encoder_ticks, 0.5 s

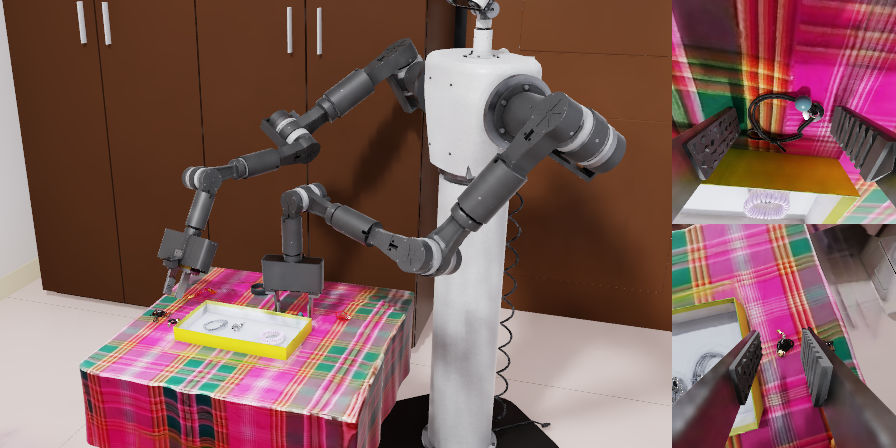R joints -32 94 55 -33 36 57 -17, 768 -63 82, 42 31 -85, 59 -81 0, 31. L joints -122 -109 152 -68 -20 99 57, 493 21 18, 0 1 -100, -85 52 1, 74. Camera 989 1678 878, -32 -88 -34, -94 34 0
1689,3123,2678,1672,2455,2694,1852,31,655,813,3777,1280,1815,3173,2696,74

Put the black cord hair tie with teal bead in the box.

1689,3123,2678,1672,2455,2694,1852,31,659,813,3777,1285,1818,3166,2698,74
